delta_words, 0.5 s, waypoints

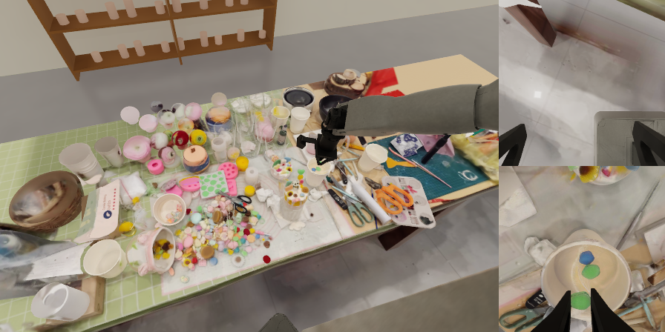R 279 721 565, -4 100 1, 17 0 99, 16. L -341 840 -101, -28 90 32, 76 0 65, 89. Base. Head -40 54. Camera 861, 2 80 60, 100 -2 0

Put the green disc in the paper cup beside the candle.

R right 6 down 35 near 1 tipright 1 close 14 L tipaway 0 close 1 B500500500
